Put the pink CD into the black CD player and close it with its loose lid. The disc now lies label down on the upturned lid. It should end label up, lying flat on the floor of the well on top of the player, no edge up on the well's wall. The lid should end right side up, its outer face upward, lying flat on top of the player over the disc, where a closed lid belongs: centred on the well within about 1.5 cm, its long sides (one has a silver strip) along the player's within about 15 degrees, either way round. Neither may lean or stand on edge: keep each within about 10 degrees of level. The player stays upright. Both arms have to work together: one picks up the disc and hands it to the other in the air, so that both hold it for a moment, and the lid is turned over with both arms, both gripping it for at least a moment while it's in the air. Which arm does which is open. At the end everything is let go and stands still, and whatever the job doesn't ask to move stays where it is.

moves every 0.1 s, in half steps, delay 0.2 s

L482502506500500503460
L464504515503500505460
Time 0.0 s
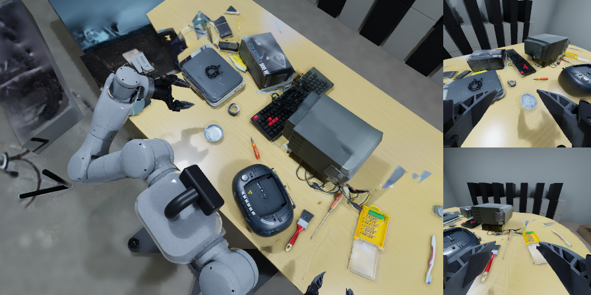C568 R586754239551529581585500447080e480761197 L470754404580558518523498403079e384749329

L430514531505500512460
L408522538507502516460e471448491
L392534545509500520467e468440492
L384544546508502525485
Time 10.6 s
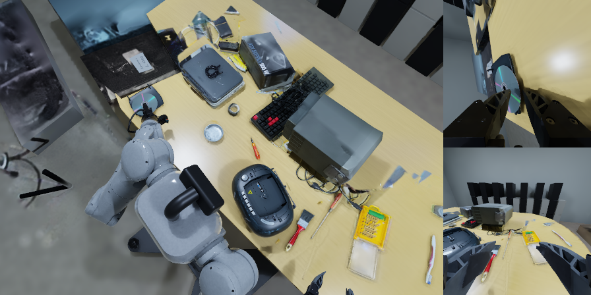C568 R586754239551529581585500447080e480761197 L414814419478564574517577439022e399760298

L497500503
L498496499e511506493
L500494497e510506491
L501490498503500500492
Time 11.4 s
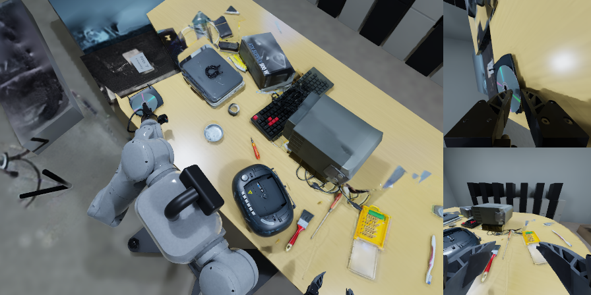C568 R586754239551529581585500447080e480761197 L414812419478563575517578440010e401761296

L501480498517500504495
L501476498519500505500
L501474498519500505496
L503466503522502505496
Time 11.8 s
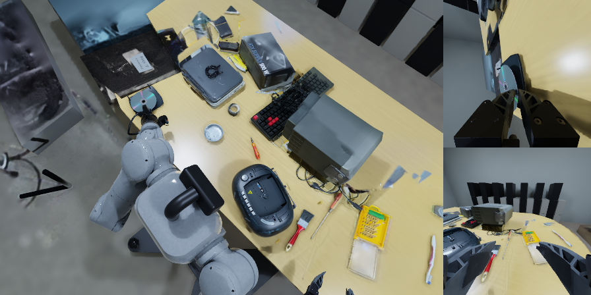C568 R586754239551529581585500447080e480761197 L414809418476554581515584449005e404760292

L502464501523502506496
L500466503520500507496
L500472503515500504496
L500482503509500502496
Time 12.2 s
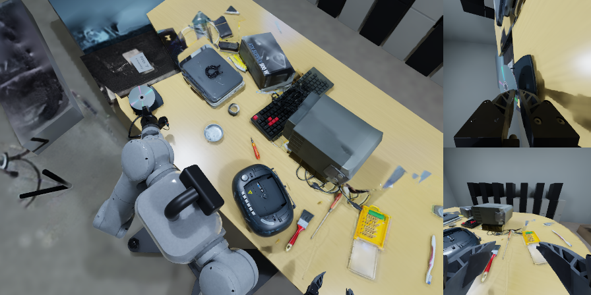C568 R586754239551529581585500447080e480761197 L414802419474539588511592462005e407760287

L502494501
L502496501
hold
hold
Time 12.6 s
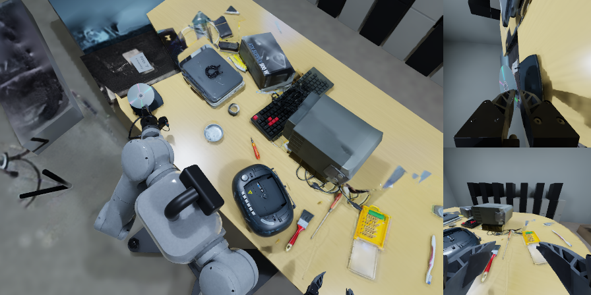C568 R586754239551529581585500447080e480761197 L414799419474534590509594467005e409760286

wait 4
R494494513502498501460 L502486507500506500496
R488488527502494504460 L504474514499514502496
R477476556504488508465 L525458505499534504496
R467470577507484511484e508488484 L549450491501552506496
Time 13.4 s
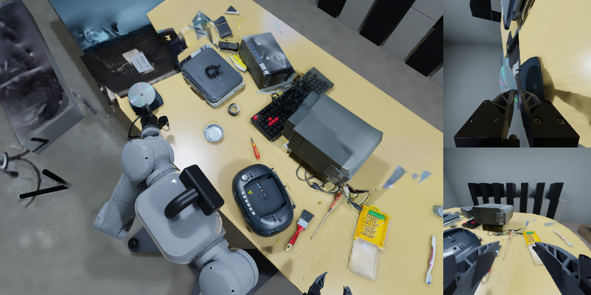C568 R585754240550529581585501448056e480761197 L415797420477534591508594467005e407758285

R458468600508478515494e518490481 L567448472505560507496
R451474612509472520500 L579450461506562508496
R447474623509470520500 L589456452506562508496
R449476624509470520500 L595456449509562508496
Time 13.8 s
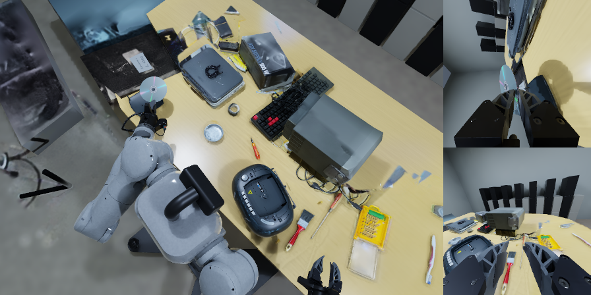C568 R578748257536529589590513459031e484760195 L428787417513531594493595469005e397746283

R448478626509466520500e575502485 L599460447512562505496
R449482624509466520500e587498486 L600460445515560504496
R446492621505466525500 L601464444519558503496e488498514
R443492622505464525500 L604466444518556500496e495520519
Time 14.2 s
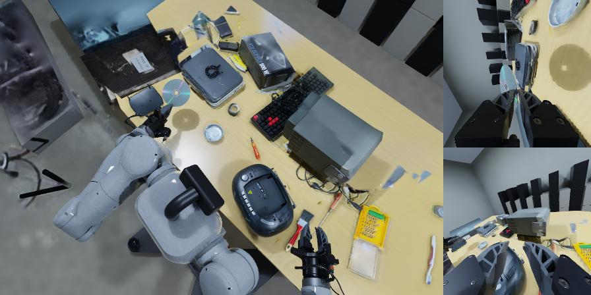C568 R568743282512526596593531480031e497762193 L450777407553524581479597485004e389734284

R447492623506464524500e611504522 L602466449521552497496
R447496623505466522500e616494526 L604468446522554495496
R446506619501466524500 L607472443521552494496
R444506620501464524500 L607474443522550492496e489546569
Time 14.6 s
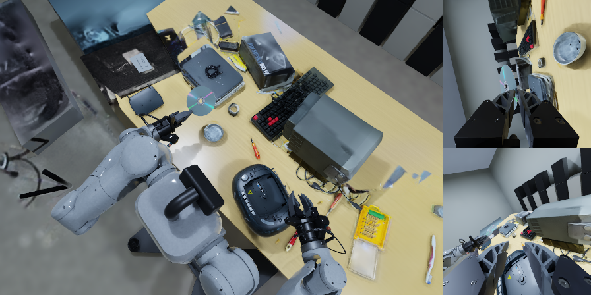C568 R557742307484522596587549504031e518763198 L472770394582514555478597509004e386735290

R446508621501464524500e603502586 L607476443523548491496e496554580
R446510619499464523500e591500597 L607478446523546488496
R445520616499466520500 L592486452519538490496
R443522616499468520500 L576492462516530490496
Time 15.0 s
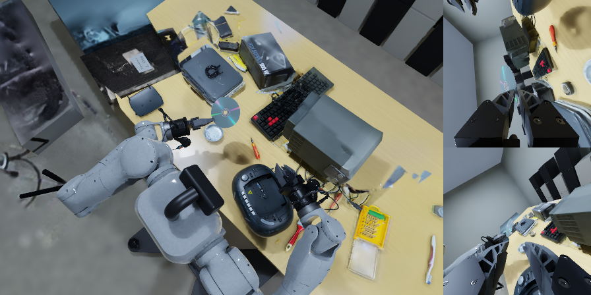C568 R546744331457515589573564524031e537765212 L494764382597502523491594532004e384744305

R448526597497474516500 L552498475509520492496
R455528579498482509500e535486571 L536500485505514494496
R469524553499492504500e528482531 L518502494503506497496e501504527
R477524531 L506502499
